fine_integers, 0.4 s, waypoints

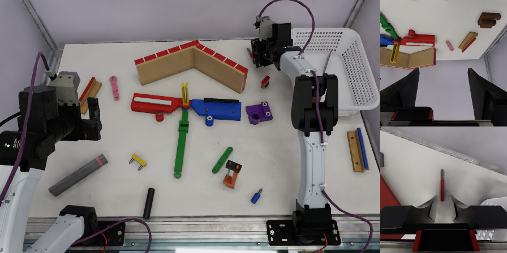R 626 -243 33, 73 25 -63, 35 -94 3, 34. L 226 285 249, 75 -7 -66, 9 100 0, 88. Camera -177 -14 929, 50 3 -87, 0 -100 -3
62615,-24329,3293,-26838,-4989,-12781,3420,22600,28453,24876,995,22847,-509,8762

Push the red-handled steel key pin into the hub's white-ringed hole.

61922,-24325,2007,-27105,-5049,-12338,3296,22598,28456,24873,985,22864,-510,8820
